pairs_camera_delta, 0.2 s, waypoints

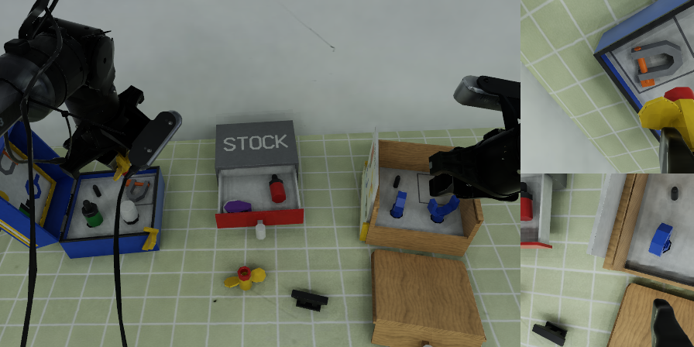R 232 16 533, -26 29 92, 97 11 24, 28. L -209 -25 630, -12 42 90, -49 76 -42, 18. Camera 581, -4 -67 -74

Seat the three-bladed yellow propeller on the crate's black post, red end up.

R: position x=-40 y=-21 z=+7 rotation rx=-10.4 ry=-9.8 rz=+20.1 grip=-1 | L: position x=+70 y=-1 z=-16 rotation rx=+0.1 ry=+14.7 rz=-18.0 grip=-5
